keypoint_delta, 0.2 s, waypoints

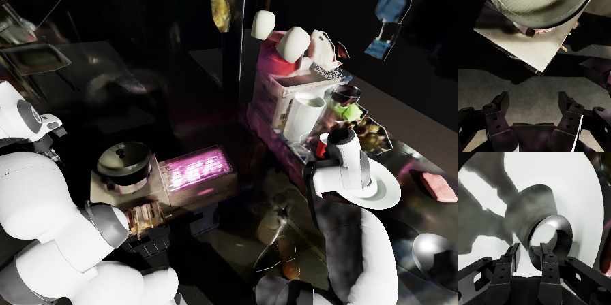R 510 654 511, 54 83 16, 79 -56 24, 27. L -623 604 509, 0 100 0, 84 0 -55, 64. Camera 1114, 2 71 71, 100 -3 0

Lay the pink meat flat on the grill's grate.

R498497500501501500501501500 L500500500496500502504500498
